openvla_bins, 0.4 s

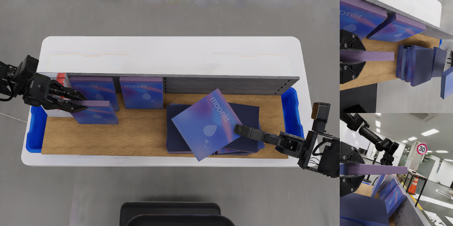R 189 44 681, -94 -28 18, 20 -2 98, 19. L -273 -28 782, 76 28 58, -2 91 -41, 18. Camera 1002, 0 -30 -95

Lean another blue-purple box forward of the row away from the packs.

91 114 116 154 140 103 0 128 128 128 128 128 128 0
